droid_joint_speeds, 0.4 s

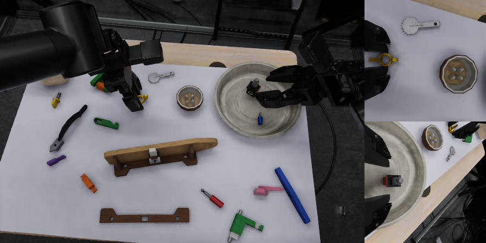R joints -43 -42 36 -93 -22 49 47, 576 -166 82, 36 61 -71, 86 -52 -1, 52. L joints 77 149 56 -78 58 36 -41, 540 172 37, 4 -23 -97, -98 -20 0, 24. Camera 155 21 759, 41 3 -91, 7 -100 0

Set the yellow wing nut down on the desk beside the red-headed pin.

[0.00, 0.00, 0.00, 0.00, 0.00, 0.00, 0.00, 0.38, -0.46, -0.18, 0.15, -0.63, 0.33, 0.55, 0.11, 1.00]
